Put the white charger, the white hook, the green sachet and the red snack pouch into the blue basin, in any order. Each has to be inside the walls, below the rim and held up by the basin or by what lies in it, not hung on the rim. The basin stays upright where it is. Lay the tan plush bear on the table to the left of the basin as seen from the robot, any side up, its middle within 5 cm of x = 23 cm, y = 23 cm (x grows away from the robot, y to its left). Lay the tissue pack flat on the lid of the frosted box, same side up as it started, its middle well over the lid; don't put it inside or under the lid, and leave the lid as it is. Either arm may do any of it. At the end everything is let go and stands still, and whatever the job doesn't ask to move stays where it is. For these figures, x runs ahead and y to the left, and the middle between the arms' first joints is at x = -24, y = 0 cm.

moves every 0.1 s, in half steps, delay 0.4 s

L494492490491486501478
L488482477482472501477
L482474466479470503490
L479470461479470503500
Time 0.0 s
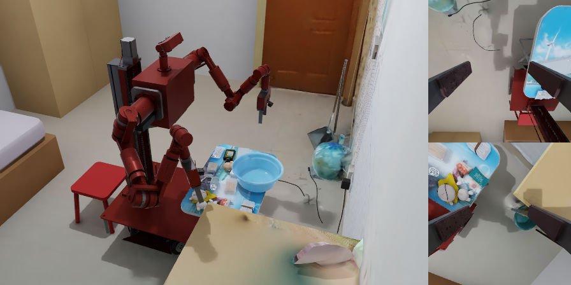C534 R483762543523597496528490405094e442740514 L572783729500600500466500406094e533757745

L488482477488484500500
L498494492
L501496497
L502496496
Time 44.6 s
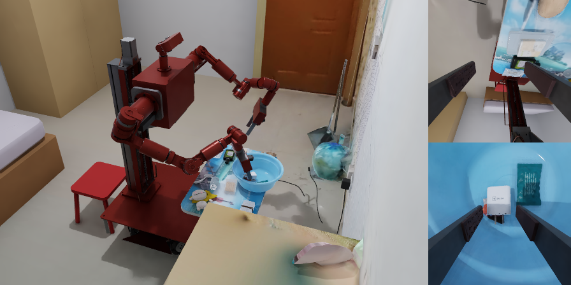C534 R544807630530595513526505404053e472752578 L548787703458591505489500401080e548738753

R474452495497478502500
R459436497497476502470
R444428501497476502470
R437432503497474499486e499500498
R430438504497474499500e497504507
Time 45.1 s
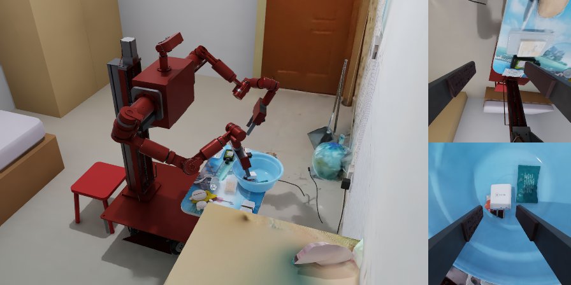C534 R541801630528595514534504406053e473752576 L548787703458591505489500401080e548738753

R427442506497476502500
R427444506497476502500
R440454505497474502500
R452464501497474502500
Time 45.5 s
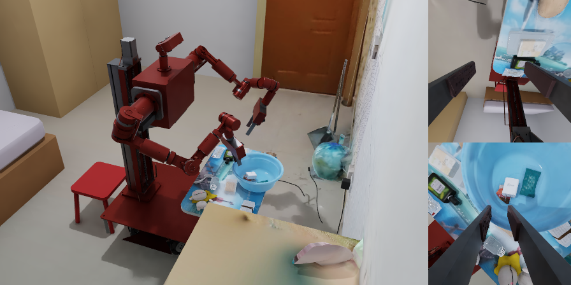C534 R525785630523596517553502415025e475749574 L548787703458591505489500401080e548738753

R475480501498486501500
R496496500e497504511
Re494506510
hold
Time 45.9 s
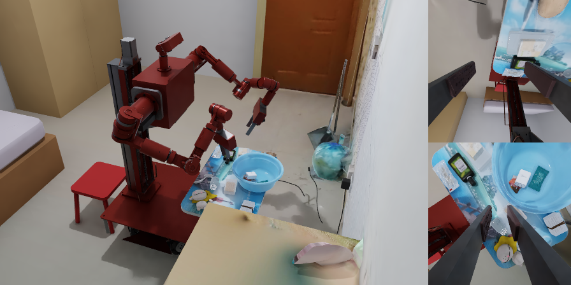C534 R513776631518597518567501426024e475748575 L548787703458591505489500401080e548738753

hold
hold
R492522495499502498500e488516491
R471578487497502495500e457552467
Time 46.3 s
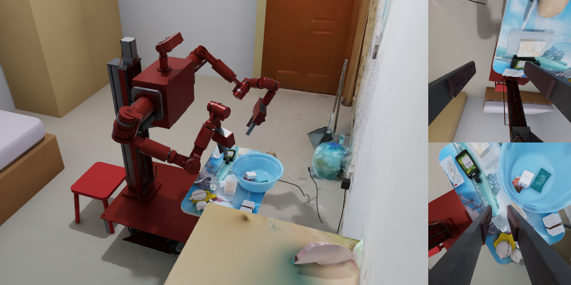C534 R513775631518596519568501427024e474750575 L548787703458591505489500401080e548738753

R431636483495498496500e418584444
R384662490498492501500e391594435
R361644501500490504500e388578441
R388594504501492506500e419548462
R451536499500496504500e466518486
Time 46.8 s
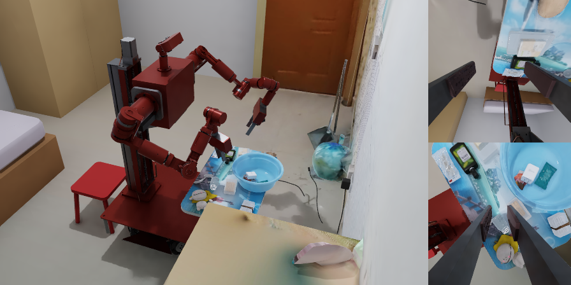C534 R502795630521596518569498428024e464759569 L548787703458591505489500401080e548738753

R492506498
hold
hold
hold
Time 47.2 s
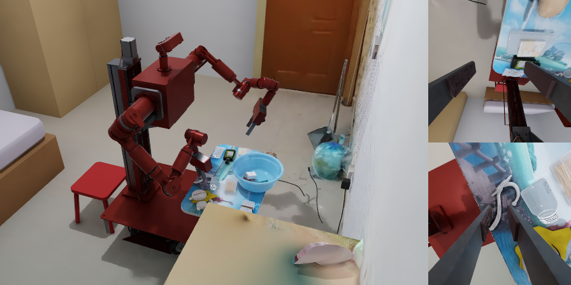C534 R484811630517597519573501431024e451769561 L548787703458591505489500401080e548738753

R504508502
R508518505
R508520505
R507520503
R505516501e478514513
R504514502e475516517
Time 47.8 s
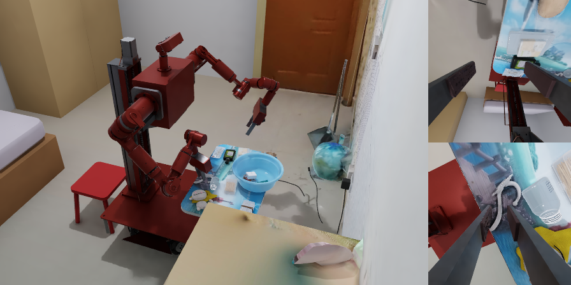C534 R485812631518597519572501431024e449770561 L548787703458591505489500401080e548738753

R500512504
R499508503
R500504500500500500476
R500500500500500500476
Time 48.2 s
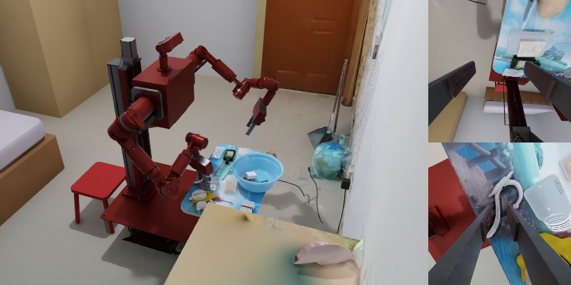C534 R486817631517597518572500431024e447771562 L548787703458591505489500401080e548738753

R500500500500500500491
R500500500500500500493
R500500500500500500493
R500500500500500500493
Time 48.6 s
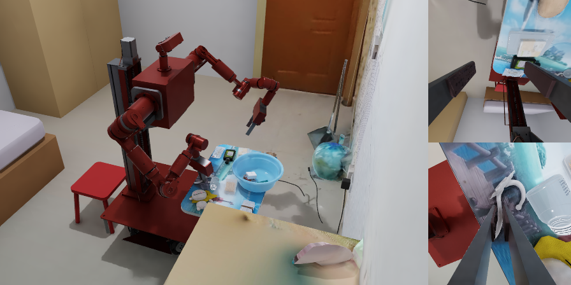C534 R487817631517597519572501431008e446772564 L548787703458591505489500401080e548738753

R502492508
R506486518
R516470527500502500493e517496541
R524454532500506500493e529490553
R542434524502506499493
R558420512502506499493
R566420493500506500493
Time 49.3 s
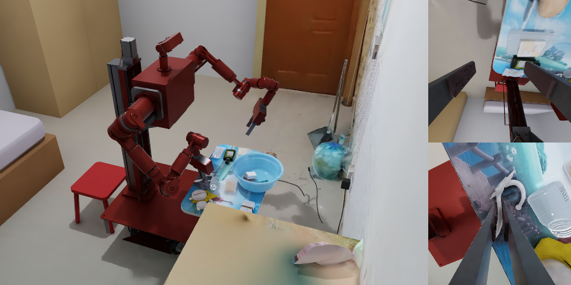C534 R488813635517597518571500430008e451770568 L548787703458591505489500401080e548738753

R567424479500506500493
R568428469500506500493
R569430463500508500493
R569432459501508497493
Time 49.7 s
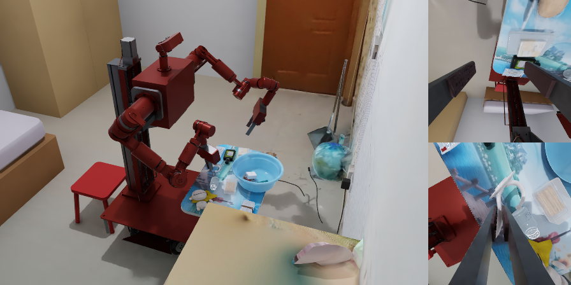C534 R501797635519597517567500426008e462762574 L548787703458591505489500401080e548738753

R568434455501506497493
R567436453500506500493
R566436451500508500493
R567434453500508500493
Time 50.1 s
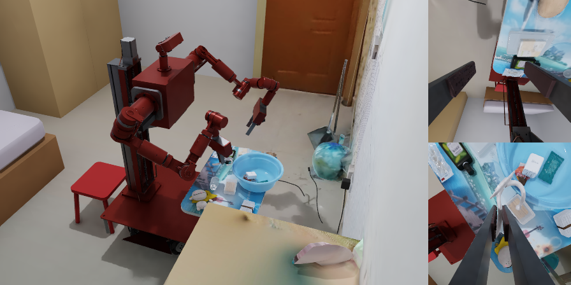C534 R514784629520597516564500423008e472753573 L548787703458591505489500401080e548738753

R567434453500506500493e532444502
R556444464499506498493e519466533
R544456476500508500493
R523476488
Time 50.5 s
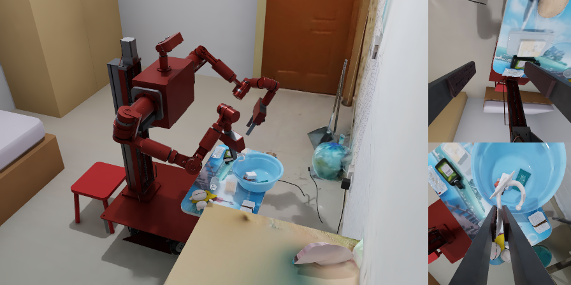C534 R529771618520597515560500420008e479742571 L548787703458591505489500401080e548738753

R503494498
hold
hold
hold
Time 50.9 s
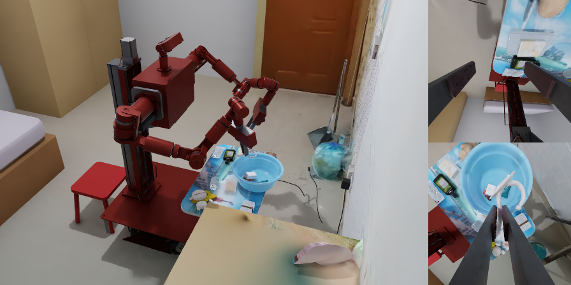C534 R539761612521597515556501417008e483735575 L548787703458591505489500401080e548738753

R507508503e498502501
R523532514e496508505
R540564525503498501493e493516511
R550592529e489522513
R551614528503500501493e487524517
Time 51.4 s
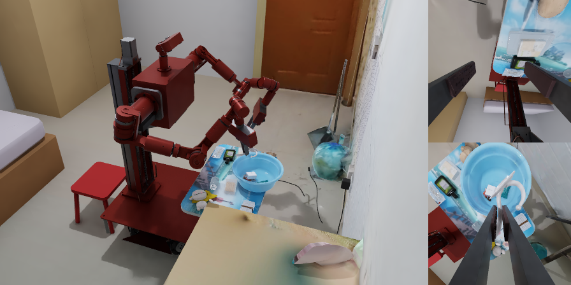C534 R540762613521597515556501417008e483736577 L548787703458591505489500401080e548738753

R548628525e486526520
R540626516500502500493e488522519
R530614508497502499493e489518516
R518592503496500498493e491514512
